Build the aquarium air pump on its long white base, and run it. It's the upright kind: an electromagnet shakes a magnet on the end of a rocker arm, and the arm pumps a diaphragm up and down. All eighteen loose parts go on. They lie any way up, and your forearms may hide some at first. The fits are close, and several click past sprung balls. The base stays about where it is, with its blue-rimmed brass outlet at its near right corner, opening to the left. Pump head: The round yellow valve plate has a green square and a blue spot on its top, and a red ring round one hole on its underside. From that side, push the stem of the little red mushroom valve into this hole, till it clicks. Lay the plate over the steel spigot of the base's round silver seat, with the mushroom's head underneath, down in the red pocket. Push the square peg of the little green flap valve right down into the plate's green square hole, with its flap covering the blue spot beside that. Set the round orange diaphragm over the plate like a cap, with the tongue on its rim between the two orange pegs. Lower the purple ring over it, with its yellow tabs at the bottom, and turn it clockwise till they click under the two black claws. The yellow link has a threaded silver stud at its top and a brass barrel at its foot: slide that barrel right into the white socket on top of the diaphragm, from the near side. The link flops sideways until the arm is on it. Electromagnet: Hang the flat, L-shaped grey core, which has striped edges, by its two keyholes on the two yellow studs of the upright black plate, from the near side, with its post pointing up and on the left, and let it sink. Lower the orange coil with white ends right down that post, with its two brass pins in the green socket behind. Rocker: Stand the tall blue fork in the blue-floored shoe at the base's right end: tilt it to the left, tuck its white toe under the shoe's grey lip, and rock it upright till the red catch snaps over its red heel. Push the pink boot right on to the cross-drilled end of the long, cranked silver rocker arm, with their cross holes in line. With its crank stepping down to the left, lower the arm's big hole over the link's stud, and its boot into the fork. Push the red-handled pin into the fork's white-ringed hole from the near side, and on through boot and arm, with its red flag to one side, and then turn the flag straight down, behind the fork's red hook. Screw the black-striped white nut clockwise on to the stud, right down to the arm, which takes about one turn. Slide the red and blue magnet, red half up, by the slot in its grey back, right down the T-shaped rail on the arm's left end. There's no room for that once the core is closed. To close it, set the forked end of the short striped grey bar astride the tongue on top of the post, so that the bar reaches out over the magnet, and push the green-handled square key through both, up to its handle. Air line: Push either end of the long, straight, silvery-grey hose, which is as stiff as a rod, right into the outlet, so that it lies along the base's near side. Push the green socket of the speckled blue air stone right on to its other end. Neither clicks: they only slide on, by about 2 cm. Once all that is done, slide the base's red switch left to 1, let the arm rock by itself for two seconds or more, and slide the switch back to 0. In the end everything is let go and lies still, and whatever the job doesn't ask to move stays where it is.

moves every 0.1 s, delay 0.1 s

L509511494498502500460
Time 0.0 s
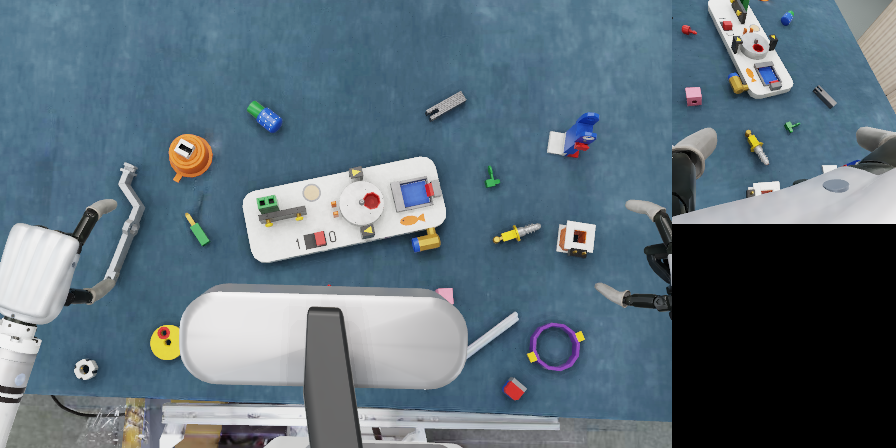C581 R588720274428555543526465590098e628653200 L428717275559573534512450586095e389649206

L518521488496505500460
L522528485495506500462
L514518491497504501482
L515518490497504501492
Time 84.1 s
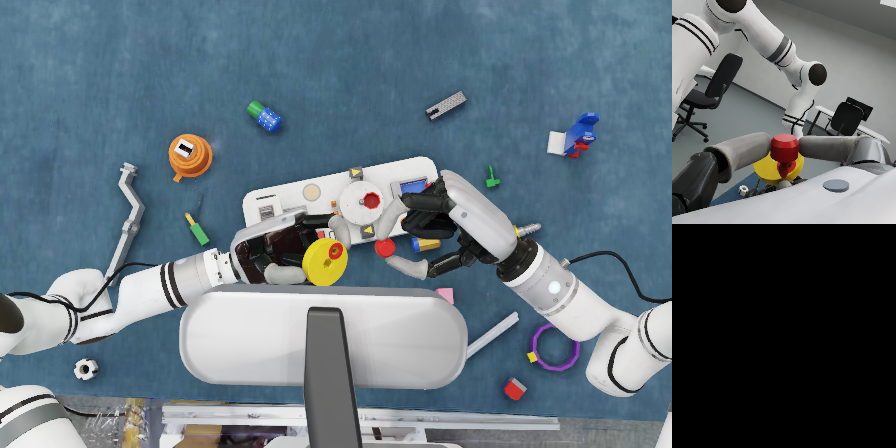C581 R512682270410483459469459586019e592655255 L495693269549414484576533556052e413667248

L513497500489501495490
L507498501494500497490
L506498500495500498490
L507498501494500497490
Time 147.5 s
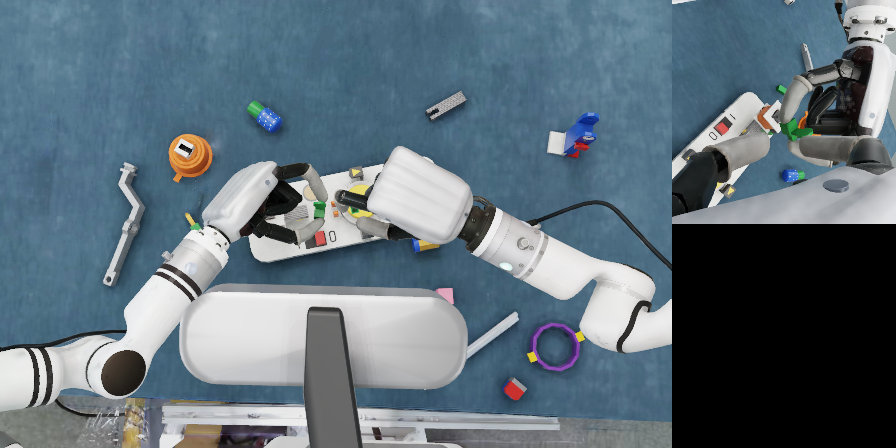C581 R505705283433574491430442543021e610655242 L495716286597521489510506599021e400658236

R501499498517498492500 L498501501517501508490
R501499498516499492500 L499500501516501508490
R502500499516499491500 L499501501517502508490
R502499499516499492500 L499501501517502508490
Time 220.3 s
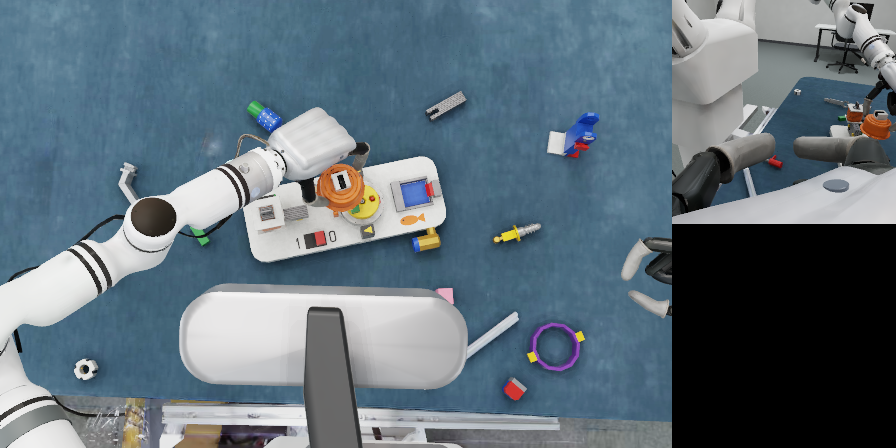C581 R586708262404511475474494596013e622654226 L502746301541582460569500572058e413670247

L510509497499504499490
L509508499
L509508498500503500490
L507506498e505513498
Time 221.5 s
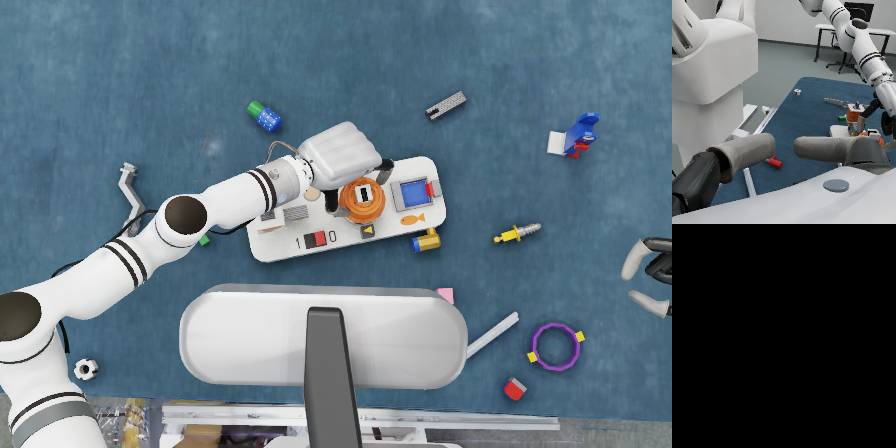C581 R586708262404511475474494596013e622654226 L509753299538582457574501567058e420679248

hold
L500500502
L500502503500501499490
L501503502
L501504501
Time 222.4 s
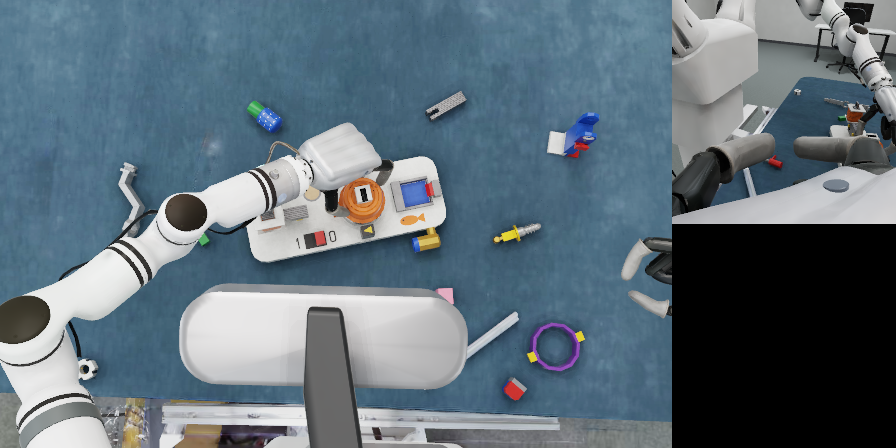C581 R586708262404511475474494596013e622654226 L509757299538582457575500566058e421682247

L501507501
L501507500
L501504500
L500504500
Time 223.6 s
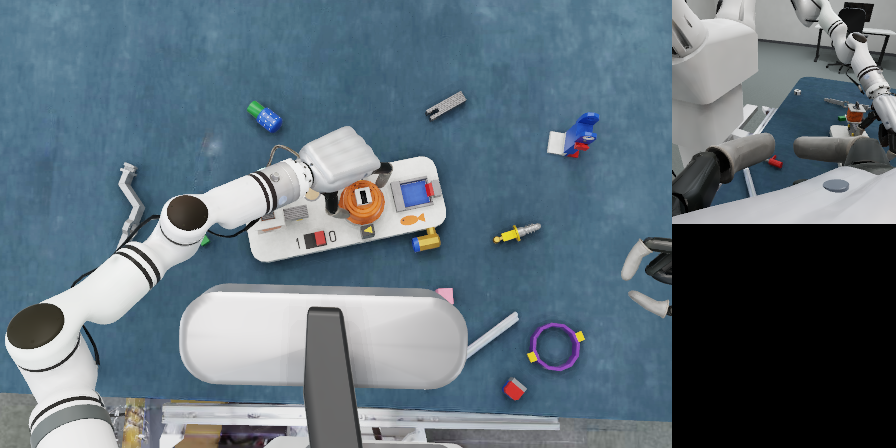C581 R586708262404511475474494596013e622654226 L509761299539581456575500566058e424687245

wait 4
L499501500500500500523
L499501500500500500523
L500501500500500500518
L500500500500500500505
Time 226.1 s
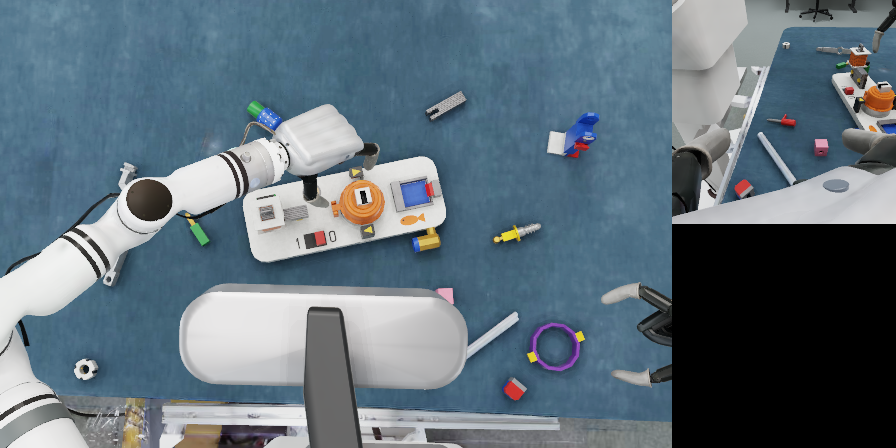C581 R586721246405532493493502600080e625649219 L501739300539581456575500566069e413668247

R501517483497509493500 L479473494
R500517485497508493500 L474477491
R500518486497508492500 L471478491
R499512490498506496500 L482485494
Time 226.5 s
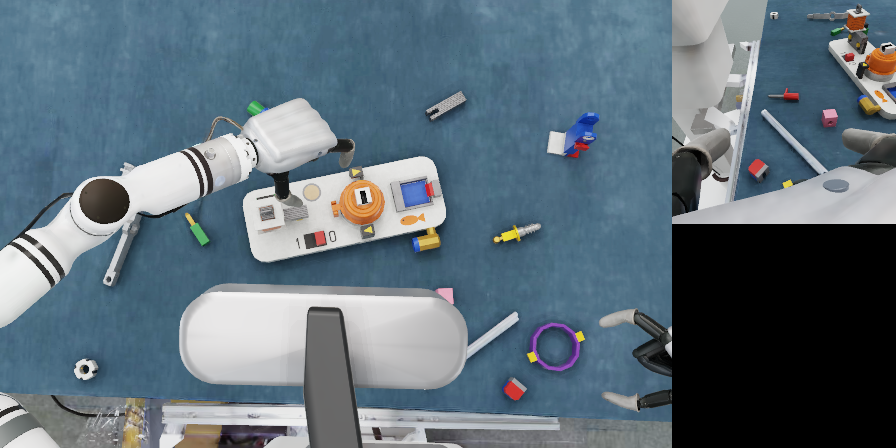C581 R587728239410543502505505600081e626650214 L492728298538582457575500566070e406659243

R499511492498506496500 L479492494
R500515492498507493500 L472496490
R499517491497509493500 L464497490
R499512494498506496500 L476497494e489505482
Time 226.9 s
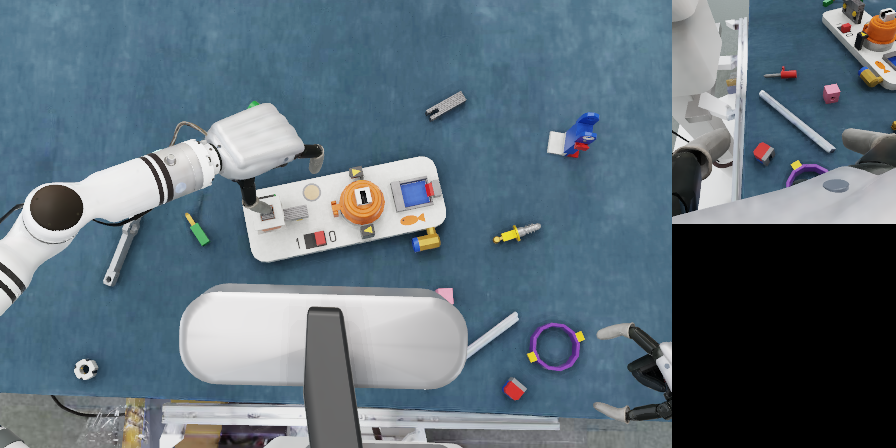C581 R587734235415552509514507599081e627653210 L482725295538582456575500566070e400656236

R499511496499506496500 L476498494e491506482
R500515497499507494500 L471499492
R499517496498509494500 L463501490
R499512497498506496500 L475499494
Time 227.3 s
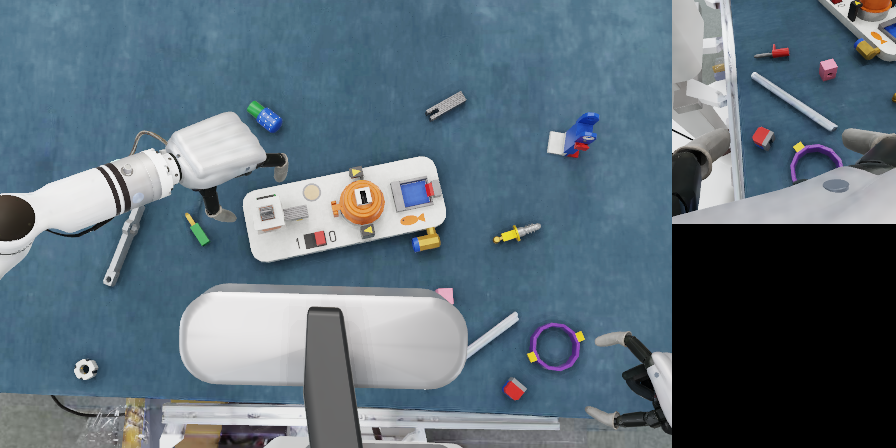C581 R587740233421559515524507597081e627657206 L470725293538582456575500566070e396658229

R498511499498506496500 L476499494
R499515501498507493500 L471498492
R498517501498509493500 L463500491
R499511501499506496500 L476499493
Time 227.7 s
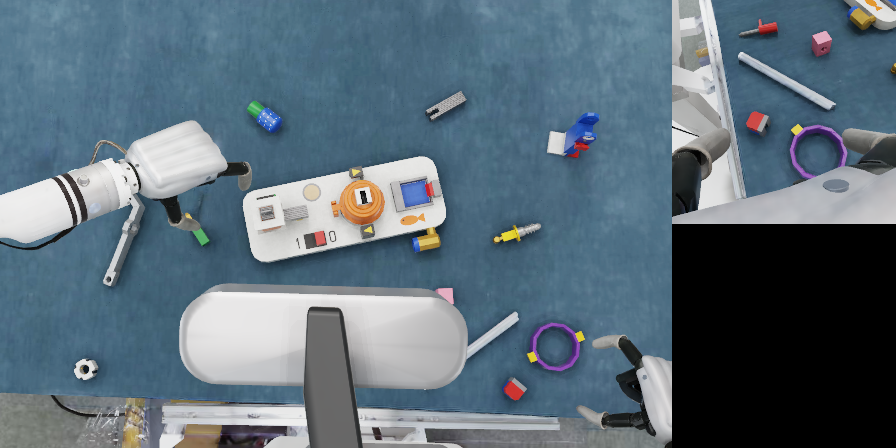C581 R587746233429567520533507594081e627662203 L458725290538582456575500566070e394659224

R498511503499506497500 L476499493
R500515505498507494500 L470499492
R498517505498509493500 L462501491
R498511503499507496500 L476500493
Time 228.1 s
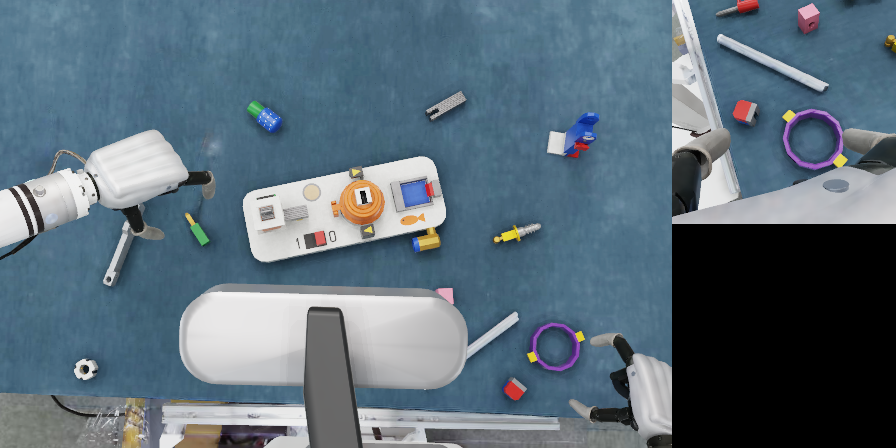C581 R587751234437574524541506591081e626669201 L447725287538582456575500566070e392659220

R497511504499507497500 L477499493
R500513506498506494500 L475498493
R497513506498506495500 L473499493
R498510505499506496500 L480498494
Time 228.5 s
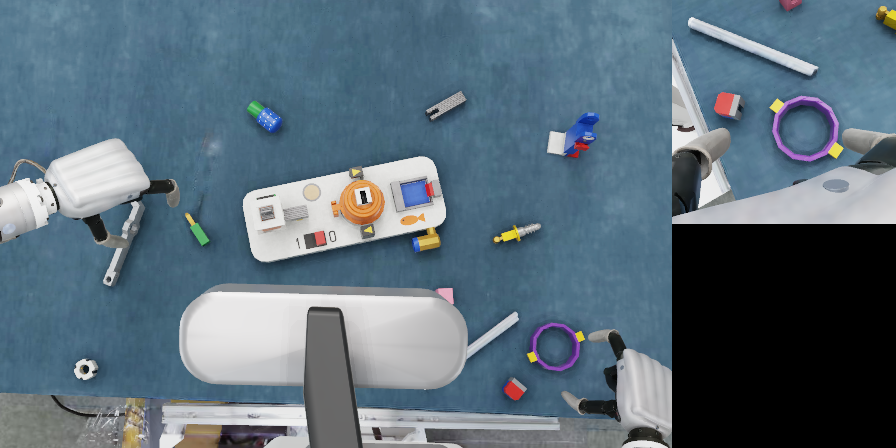C581 R587757236447580527550504587081e623677199 L435725284538582456575500566070e392660218

R498508504500505498500 L485499496
R499508505499504497500 L493499498
R500509505499504496500
R498508505499504497500
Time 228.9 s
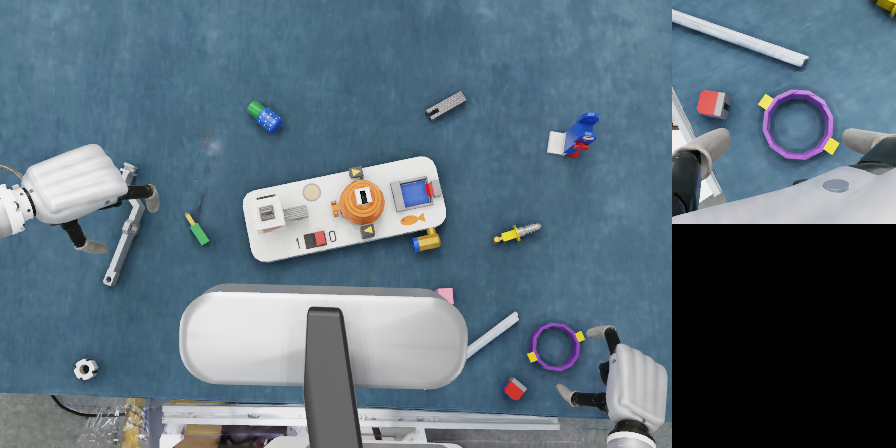C581 R587760238452583529554503584081e621682198 L431725283538581456575500566070e392660218

R498508504499504497500
R499507504500504497500
R499507504500503498500
R500507503499503498500e495508491
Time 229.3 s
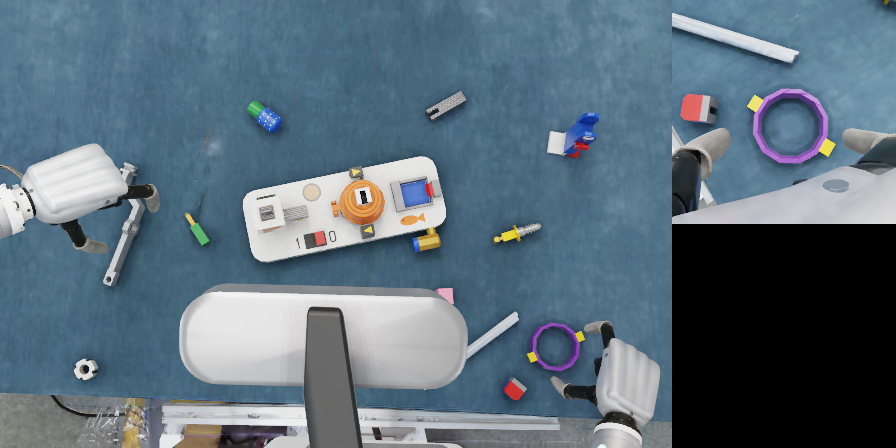C581 R587763240457585530559501581081e618688197 L431725283538581456575500566070e392660218

R500505503499502498500e496506490
R499503501
hold
hold
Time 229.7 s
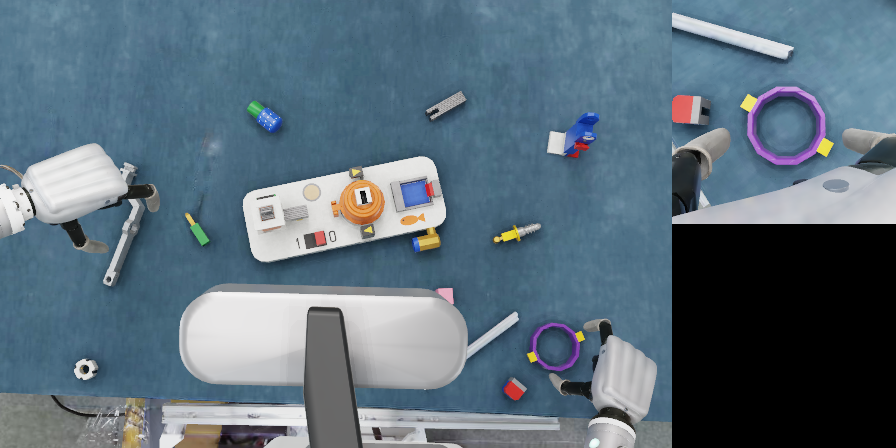C581 R587764240460586530560501580081e616689196 L431725283538581456575500566070e392660218

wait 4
R498509502
R496517504
R495519503500501499500
R496512502
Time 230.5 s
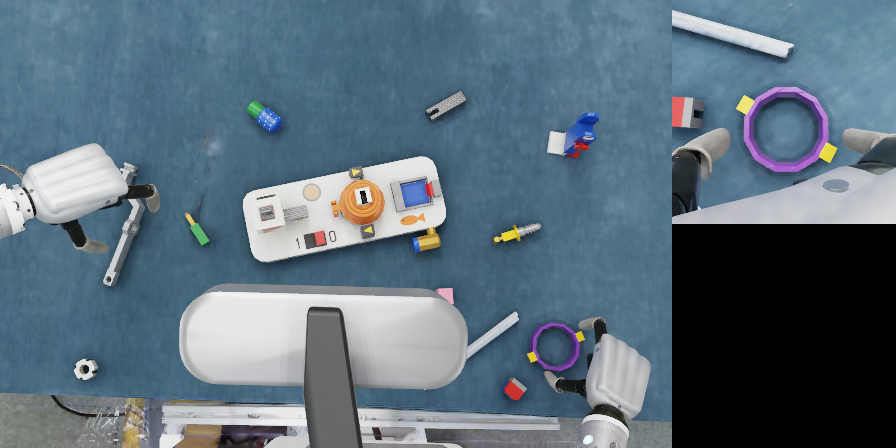C581 R586769241460586531561500579081e615691195 L431725283538581456575500566070e392660218

R497510501
R499509501
R498509501
R498508501
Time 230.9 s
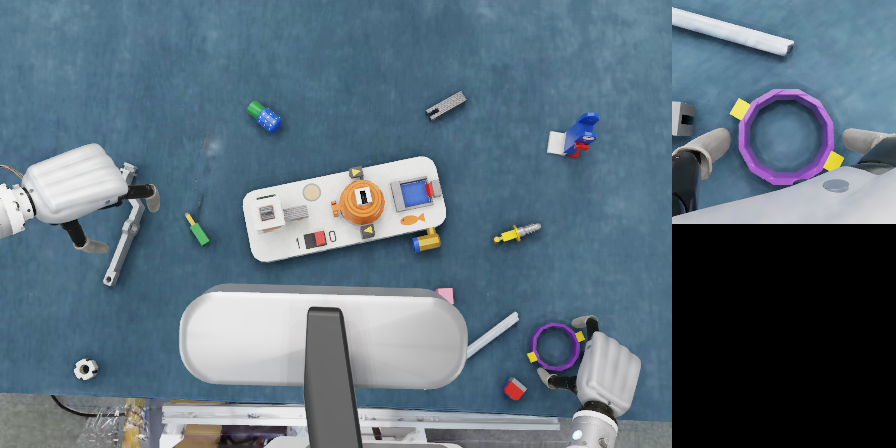C581 R585773242461586531561500579081e612695195 L431725283538581456575500566070e392660218

R499506501
R499506501
R498507501
R498506501
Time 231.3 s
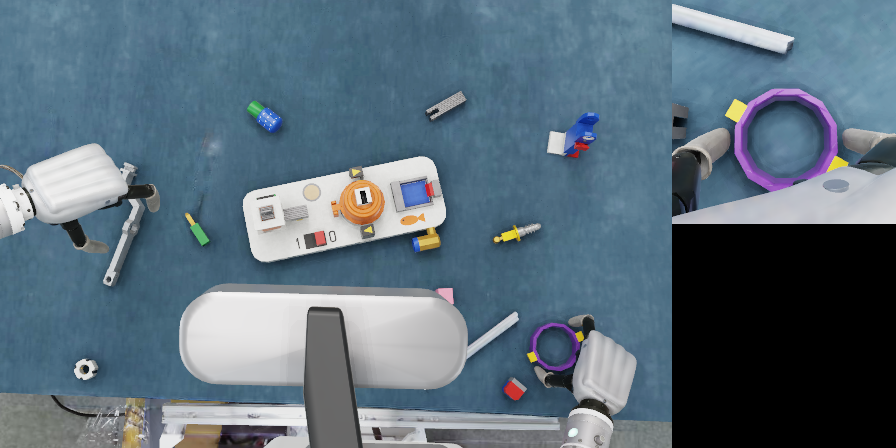C581 R585776242461587531561500579081e611696196 L431725283538581456575500566070e392660218

R499503501
hold
hold
hold
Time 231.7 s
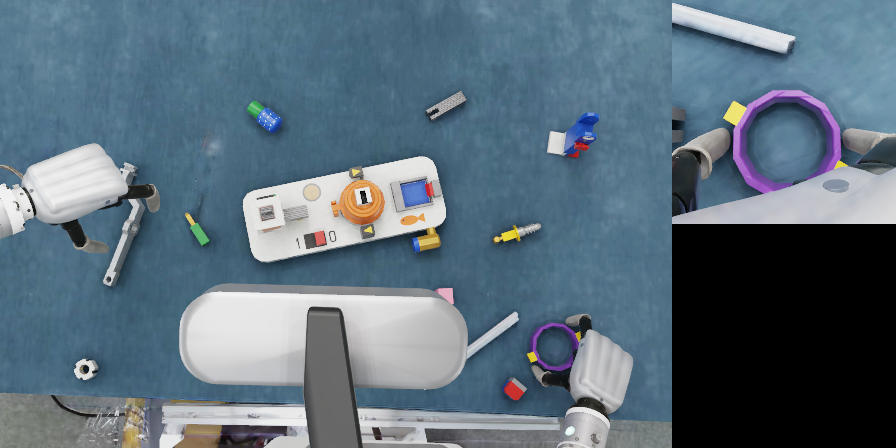C581 R584776242460586531561500579081e610697196 L431725283538581456575500566070e392660218

R500500500500500500460
R500500500500500500460
R500500500500500500460
R500500500500500500460
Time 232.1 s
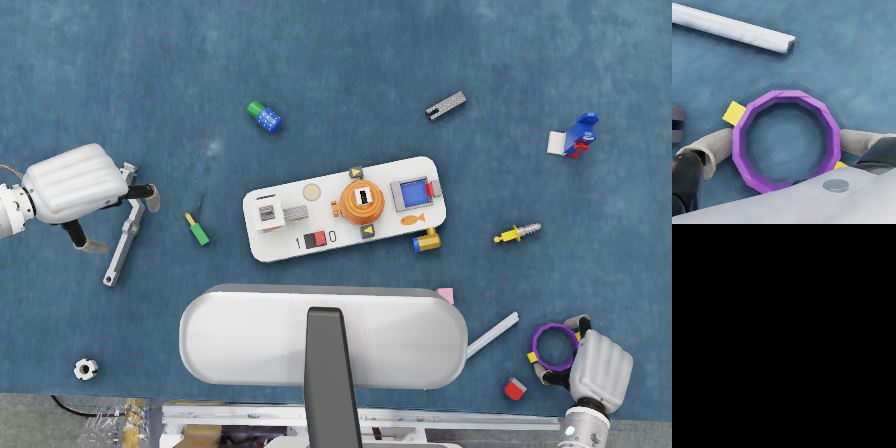C581 R584776242460587531561500579071e610697196 L431725283538581456575500566070e392660218

R500500500500500500460
hold
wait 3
R500485500 L507496500494498498515
R499470500500499501490 L513491500487495496515
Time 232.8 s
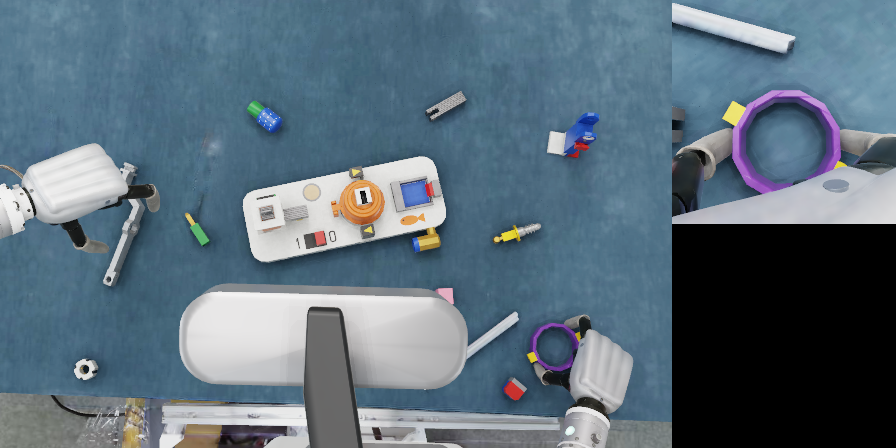C581 R584776242460587531561500579071e611696196 L431725283539580455575501567073e392660219

R500473502 L510493501490497498510
R493477507502494502490 L510494501489497498500
R483476511503488504490 L514492500484495496500
R488483509503491503490 L509494501490497498500
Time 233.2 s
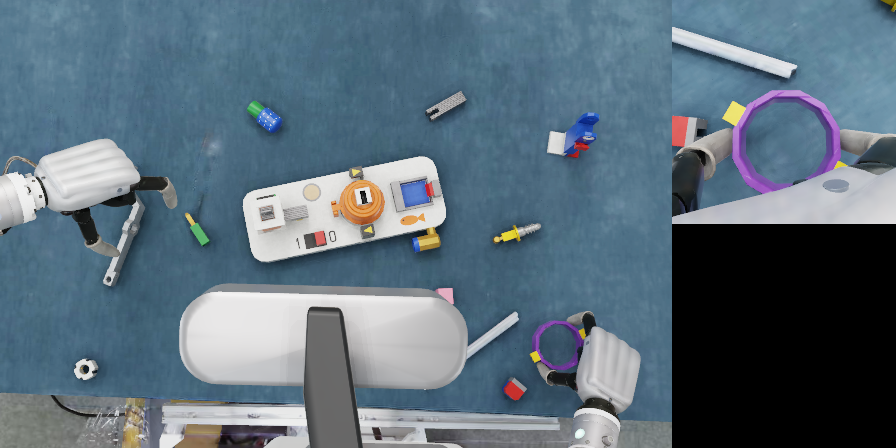C581 R582765244456585530556500583071e615692198 L437721283546569444571509570081e393657223

R487486509503491504490 L508496500490497498500
R480483512503487505490 L512495499485495497500
R484485511503489504490 L510496500490497498500
R485486511503489504490 L509498500490497498500
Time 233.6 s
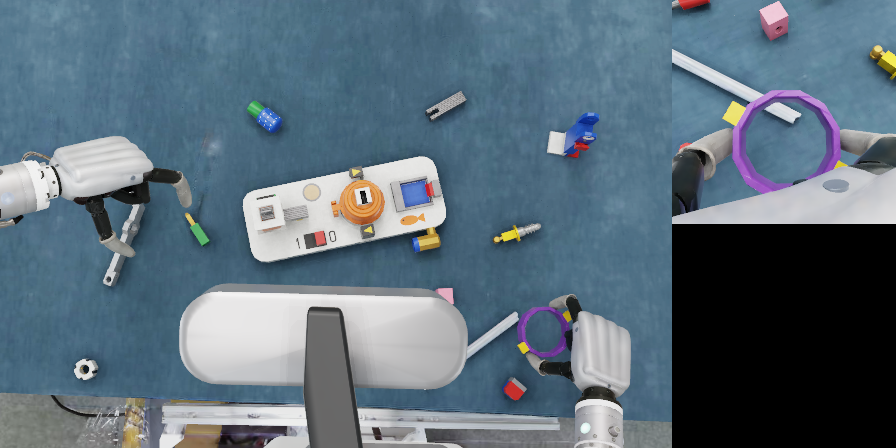C581 R574758249446580526542499591071e619685205 L443718283552556435568519571082e396656228

R480483513504486505490 L513498500485495496500
R484485511503489504490 L510499500489497497500
R485486510503489504490 L510500500489497498500
R479483513503486505490 L513499500485494497500
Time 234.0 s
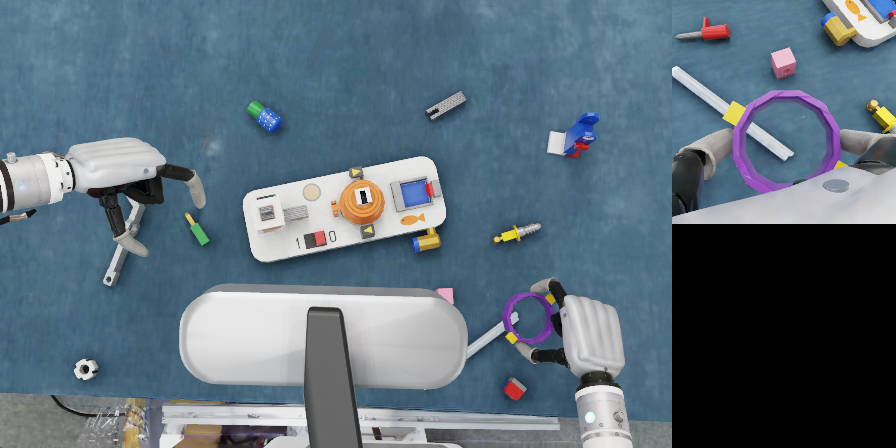C581 R568753253438576521529497596071e621680210 L447718282557543430565528571082e398656232

R484486511503489503490 L510500500490497497500
R485486510503489503490 L510501500489497497500
R480482513504486505490 L514501500485495496500
R485486511504489503490 L511501499490497498500
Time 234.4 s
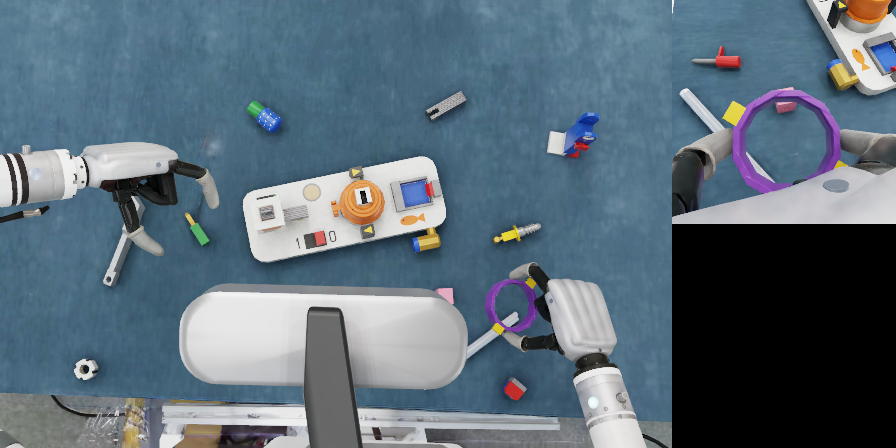C581 R561747258430570513513495599071e621673218 L452717282564527428562538569082e401657237

R486487510503489503490 L510501499489497498500
R480483513504486505490 L513500500485495496500
R485486512504489503490 L510501500489497497500
R485487511504489503490 L510502500489497498500
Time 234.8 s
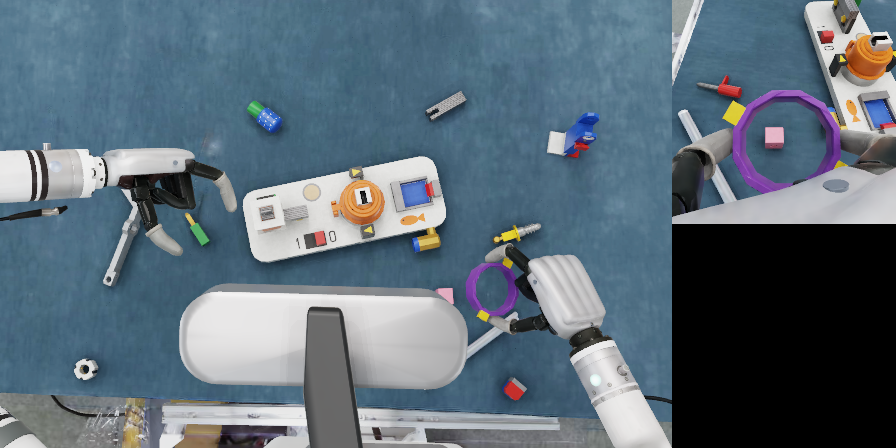C581 R553741263424565504497490599071e620665225 L457717282568511428561547564082e404660241

R480483514504486505490 L514501501485495496500
R485486512504489503490 L511502499490497497500
R486487511504489502490 L510502499490496498500
R480483513504486504490 L514500501485495497500
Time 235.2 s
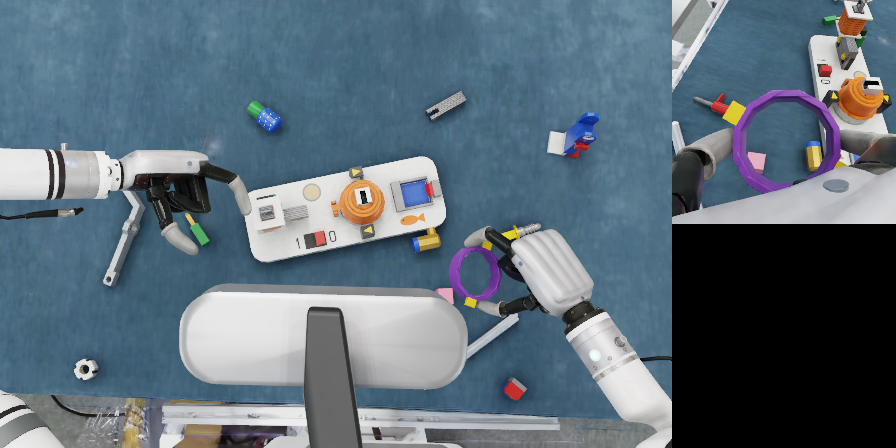C581 R547736268420560495482485597071e618659232 L462717282572497431560554559082e408663244

R485486512504489503490 L510502500489497497500
R485487511504489503490 L511501500489497497500
R480484513504486505490 L513501500485495496500
R484486511505489503490 L511501499490497497500
